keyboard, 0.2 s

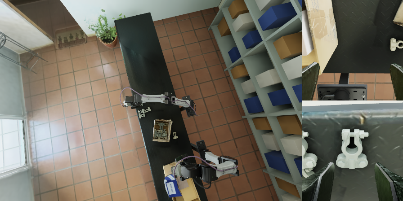R -129 1275 202, -22 97 -5, -23 0 97, 49. L 210 1003 -276, -50 85 -14, -24 1 97, 87. Camera 1331, 0 98 18, 100 0 0

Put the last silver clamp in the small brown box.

R> d8 f24 s1 l1
